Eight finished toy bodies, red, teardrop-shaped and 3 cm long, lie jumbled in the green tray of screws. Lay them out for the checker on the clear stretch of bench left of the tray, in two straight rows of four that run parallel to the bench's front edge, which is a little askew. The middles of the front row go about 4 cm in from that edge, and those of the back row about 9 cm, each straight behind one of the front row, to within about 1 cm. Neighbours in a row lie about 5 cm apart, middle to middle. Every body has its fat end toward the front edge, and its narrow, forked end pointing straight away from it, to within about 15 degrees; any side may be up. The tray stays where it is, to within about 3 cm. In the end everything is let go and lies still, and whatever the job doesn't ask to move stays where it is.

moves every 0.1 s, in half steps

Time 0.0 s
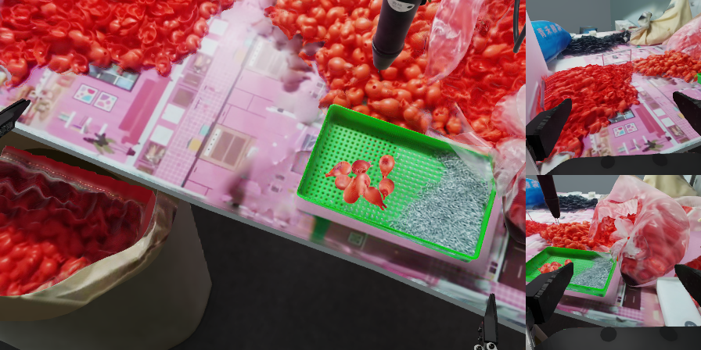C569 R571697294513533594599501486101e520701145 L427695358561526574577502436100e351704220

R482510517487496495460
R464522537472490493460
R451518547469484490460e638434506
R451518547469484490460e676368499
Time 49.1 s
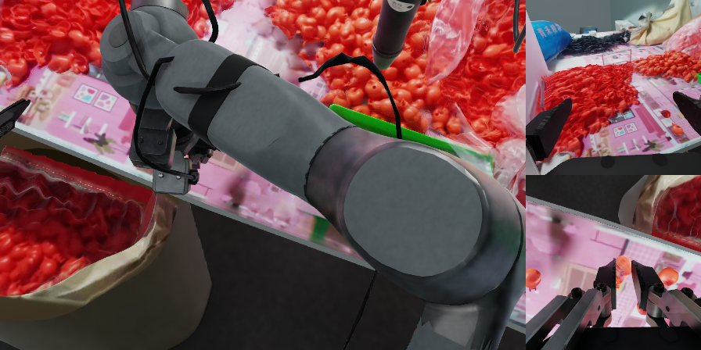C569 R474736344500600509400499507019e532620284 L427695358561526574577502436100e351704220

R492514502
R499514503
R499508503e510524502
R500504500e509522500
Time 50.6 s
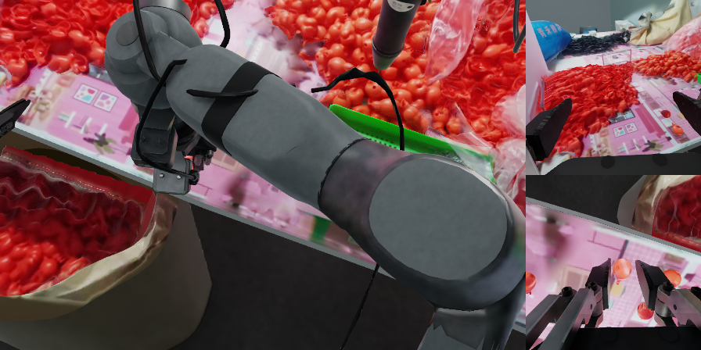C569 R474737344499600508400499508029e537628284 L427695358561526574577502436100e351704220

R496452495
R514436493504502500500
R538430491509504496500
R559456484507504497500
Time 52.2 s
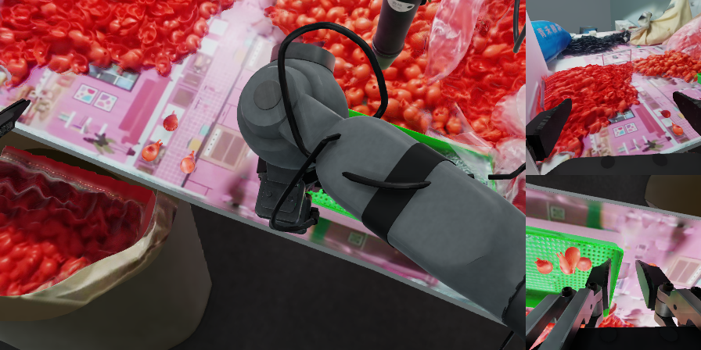C569 R513724334506597523402502518029e566618258 L427695358561526574577502436100e351704220

R540500486508504498500
R532500489507504497500e517490470
R528500489507504497500e514488474
R525498493510506498500
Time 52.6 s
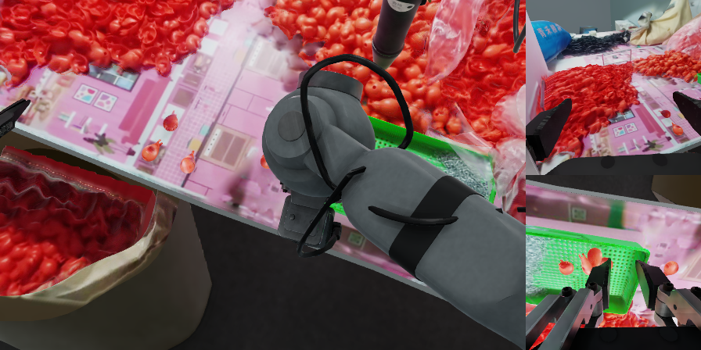C569 R520724332509595529403502522029e570618252 L427695358561526574577502436100e351704220

R523500492510506498500
R518502492508504498500
R519502493508504498500
R512500497
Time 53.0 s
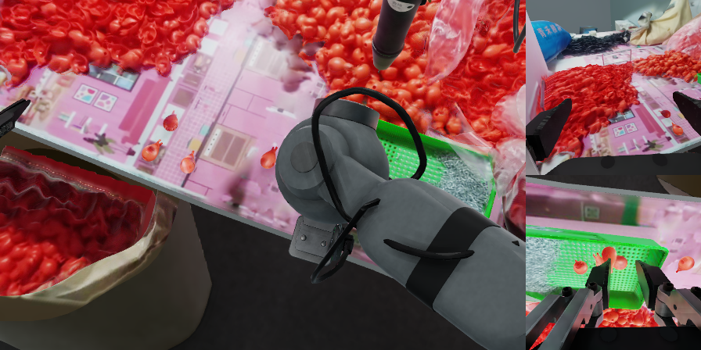C569 R524725331511593534403502526029e573618247 L427695358561526574577502436100e351704220

R509502496504502498500
R512500497505502497500
R513502494504502500500
R510504498504504500500
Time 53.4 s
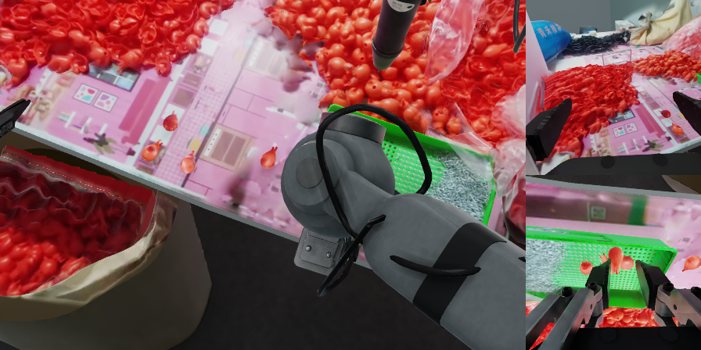C569 R527725331513592537404502528029e575619245 L427695358561526574577502436100e351704220

R513506500506504499500
R510508498505502497500
R505506496
hold
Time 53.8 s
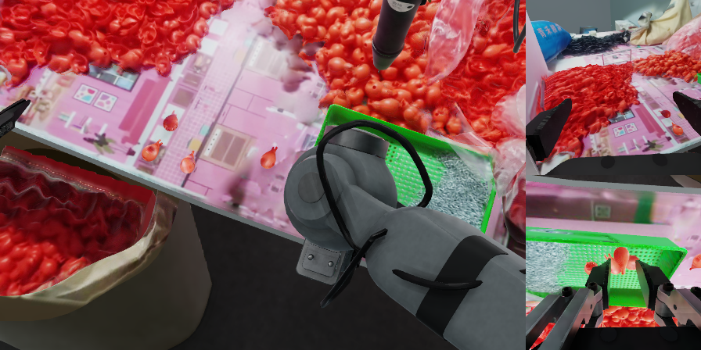C569 R528726331514591539404502529029e575620244 L427695358561526574577502436100e351704220

hold
hold
R502518508
R501536517
R502540514
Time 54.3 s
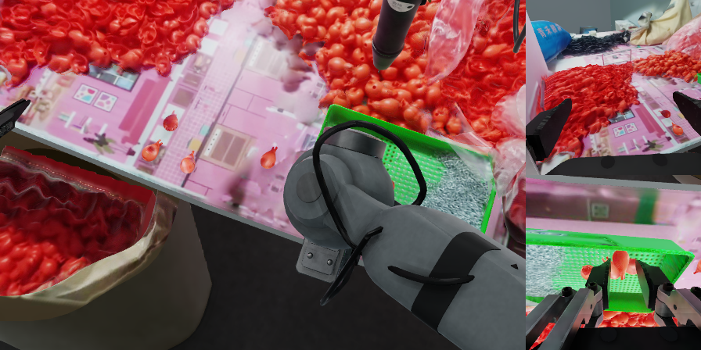C569 R529730333514591540404502529029e575622246 L427695358561526574577502436100e351704220

R503532512
R503520507
R503514505
R500506504500500500482
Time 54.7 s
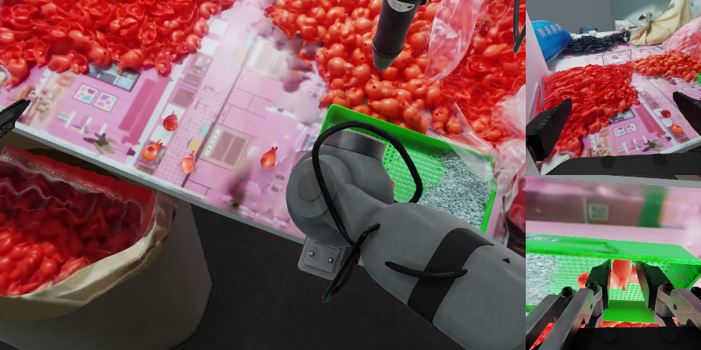C569 R529734334515591539404503529027e574624248 L427695358561526574577502436100e351704220

R499502503500500500482
R498500501500500500487
R498500501500500500492
R498500501500500500492
R500500500500500500492
R497480493
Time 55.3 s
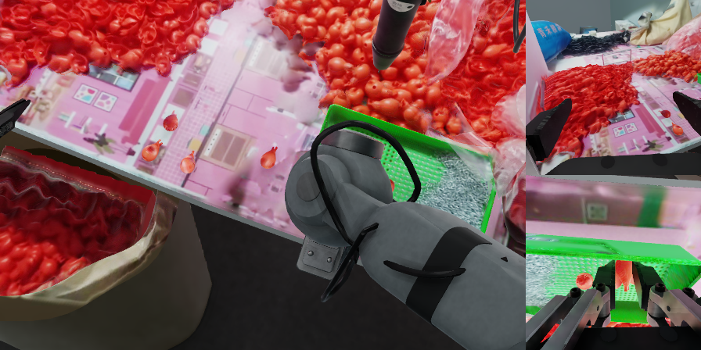C569 R529734334515591539405503530020e574623248 L427695358561526574577502436100e351704220

R495460485
R492438482
R490432478
R492456488
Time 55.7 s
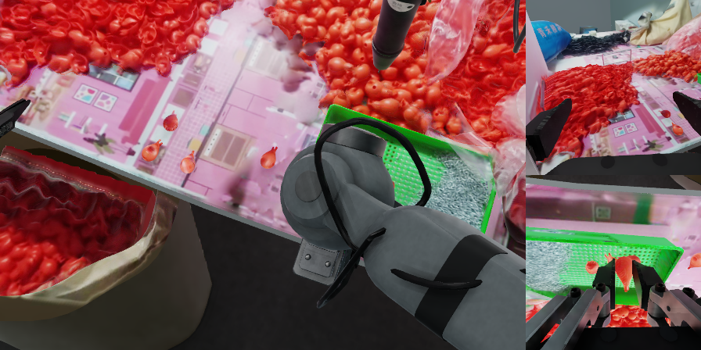C569 R528724330515591539405503530020e575619244 L427695358561526574577502436100e351704220

R496484497
hold
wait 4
R469498506494502505490
R442496512487504510490
